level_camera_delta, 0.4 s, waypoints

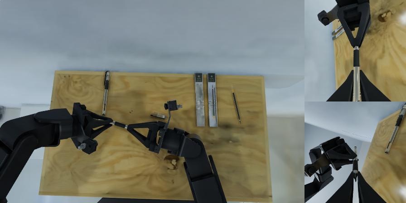R -58 710 85, -96 4 29, 12 95 29, 6. L -123 706 101, 81 57 17, -23 57 -79, 10. Camera 816, 0 98 22, 100 0 0

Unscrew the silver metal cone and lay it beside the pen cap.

R501499501580498477494 L500499500500500500490
